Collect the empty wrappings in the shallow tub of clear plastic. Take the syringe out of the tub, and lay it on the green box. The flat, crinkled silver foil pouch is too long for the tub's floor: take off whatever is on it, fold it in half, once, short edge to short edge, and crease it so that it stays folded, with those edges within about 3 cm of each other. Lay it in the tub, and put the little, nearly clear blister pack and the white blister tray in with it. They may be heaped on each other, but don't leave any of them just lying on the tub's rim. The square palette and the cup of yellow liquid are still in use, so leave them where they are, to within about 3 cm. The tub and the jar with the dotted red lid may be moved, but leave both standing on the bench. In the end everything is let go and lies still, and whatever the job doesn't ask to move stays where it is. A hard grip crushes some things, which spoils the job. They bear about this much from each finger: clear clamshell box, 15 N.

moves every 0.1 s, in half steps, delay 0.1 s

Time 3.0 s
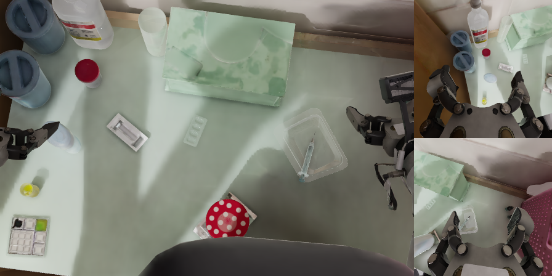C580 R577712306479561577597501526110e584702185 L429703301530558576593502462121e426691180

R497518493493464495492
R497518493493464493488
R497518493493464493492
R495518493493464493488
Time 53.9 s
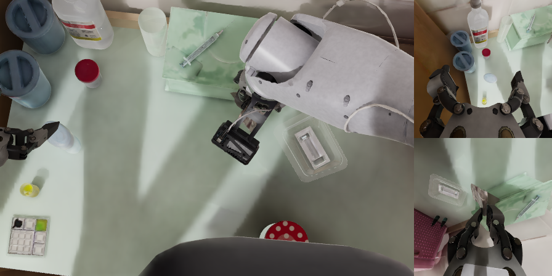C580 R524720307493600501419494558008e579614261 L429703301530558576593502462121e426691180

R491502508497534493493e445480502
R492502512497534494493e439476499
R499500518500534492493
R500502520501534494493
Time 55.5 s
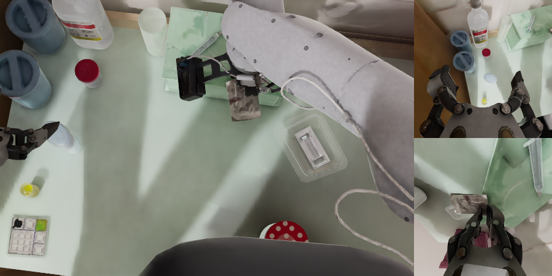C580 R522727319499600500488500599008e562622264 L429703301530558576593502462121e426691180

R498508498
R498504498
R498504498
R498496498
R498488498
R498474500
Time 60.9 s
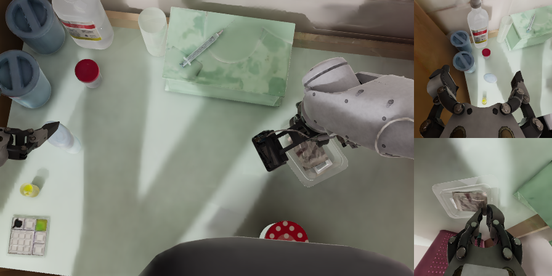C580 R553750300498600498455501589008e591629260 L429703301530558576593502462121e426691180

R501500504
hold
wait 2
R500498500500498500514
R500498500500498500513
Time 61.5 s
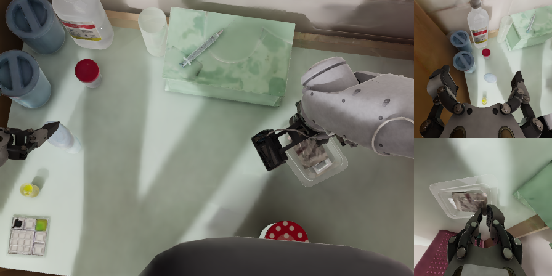C580 R553750301499600499455501589009e590629261 L429703301530558576593502462121e426691180

R500500500500500500510
hold
hold
hold
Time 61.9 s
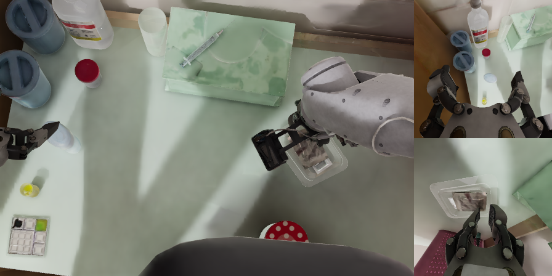C580 R553750301499600499455500589019e590628260 L429703301530558576593502462121e426691180

hold
R500476500
R502452500
R511430506
R518420507
R523414506
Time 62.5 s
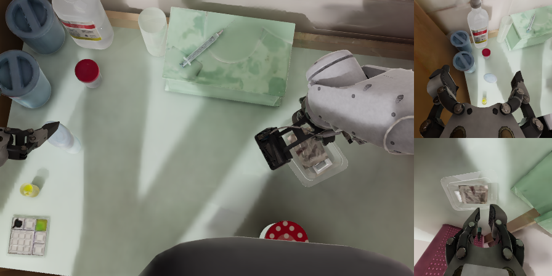C580 R554740300499600498454501589019e593622259 L429703301530558576593502462121e426691180

R525412505
R517446505
R505478505
hold
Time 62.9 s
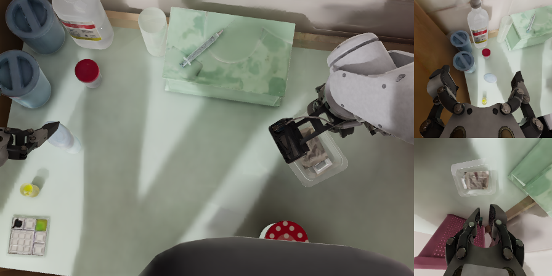C580 R558728301499600499455501589019e597613255 L429703301530558576593502462121e426691180

hold
hold
hold
hold
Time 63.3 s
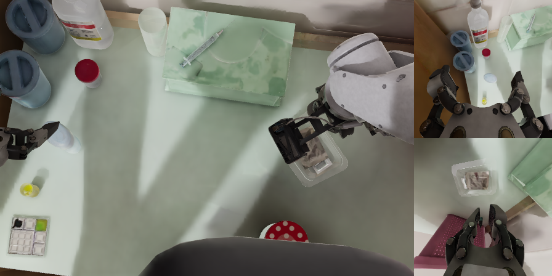C580 R558727301499600499455501589019e597612255 L429703301530558576593502462121e426691180

hold
hold
hold
hold
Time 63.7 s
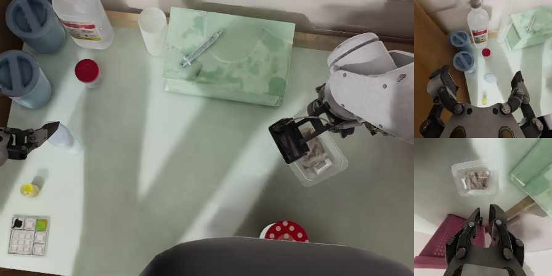C580 R558727301499600499455501589019e597612255 L429703301530558576593502462121e426691180

hold
hold
hold
hold
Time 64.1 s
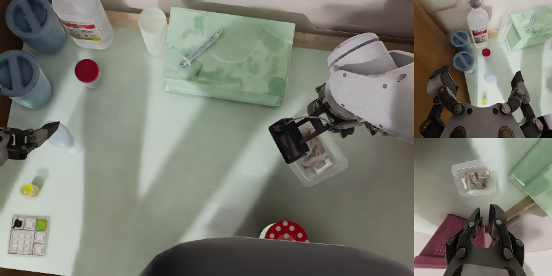C580 R558727301499600499455501589019e597612255 L429703301530558576593502462121e426691180

done
